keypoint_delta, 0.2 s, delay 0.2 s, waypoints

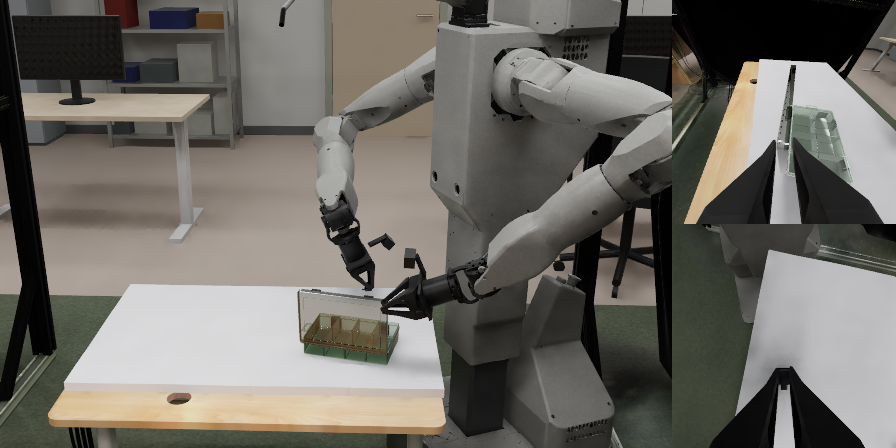R 85 846 1861, 40 92 8, 18 1 -98, 13. L 106 726 1486, -91 39 17, 14 -10 99, 20. Camera 881, 0 34 94, 100 0 0

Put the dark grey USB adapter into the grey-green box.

R454446422514498468503497492 L500500500499500495501500504
